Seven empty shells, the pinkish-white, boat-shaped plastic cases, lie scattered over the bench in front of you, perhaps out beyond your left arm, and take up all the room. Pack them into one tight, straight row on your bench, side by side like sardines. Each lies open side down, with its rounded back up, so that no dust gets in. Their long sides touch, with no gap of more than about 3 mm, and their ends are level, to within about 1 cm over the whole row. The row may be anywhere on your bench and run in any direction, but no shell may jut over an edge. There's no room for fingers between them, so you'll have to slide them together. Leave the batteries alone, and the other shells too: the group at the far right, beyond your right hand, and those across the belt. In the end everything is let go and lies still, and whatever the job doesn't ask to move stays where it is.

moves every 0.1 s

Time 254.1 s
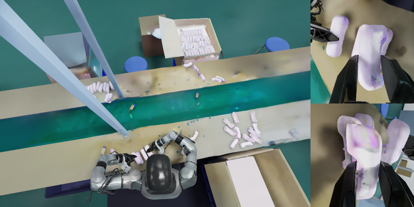C566 R479764270426552457455415474023e550730271 L461762256571570504445558440027e424697231

R498497500 L493507490507509497500
R499498500 L494507491507510497500
R499498499 L494507492510511496500
L494506492508508498500
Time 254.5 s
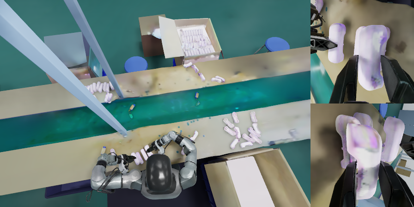C566 R479764270426552457455414474023e550730271 L460764255574567504441568456027e424698232

L494507492506507499500
L496507493506506498500
L496506493503505499500
L497504493
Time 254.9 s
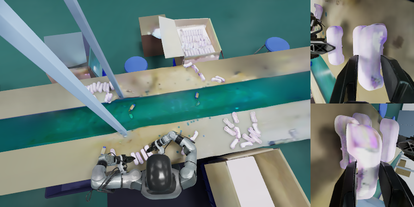C566 R479764269426551457456414474023e550730271 L458765255575566504439572467027e424698232

L498503493
L498503494
L499503494
L499502495
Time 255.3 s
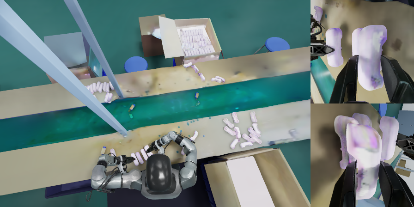C566 R479764269426551457456414474023e550730271 L458766254576565503440572466027e424698232

L499501497
L499501498
hold
hold
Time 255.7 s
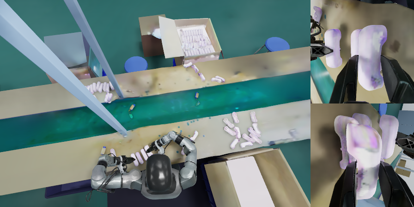C566 R479764269426551457456414474023e550730271 L458766253576565503440572465027e423699233

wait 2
R501511501 L499510498500499499490
R502521501500499501490 L498520495499499499490
R503528502 L498524496
R503528502 L498523499
